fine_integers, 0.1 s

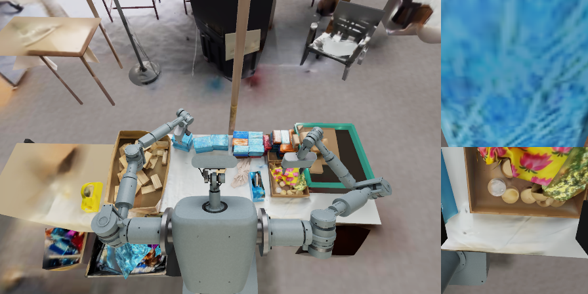R 377 -405 240, -3 0 -100, 4 -100 -1, 88. L 676 254 108, 7 12 -99, -95 30 -3, 78. Camera -155 -38 1474, 49 2 -87, 1 -100 -2
37711,-40512,24036,-31362,-587,500,8790,67611,25413,10792,-17860,24267,883,7834

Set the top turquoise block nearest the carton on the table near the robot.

37591,-40734,23935,-31385,-573,539,8681,66234,22440,13826,-17790,24359,837,7219
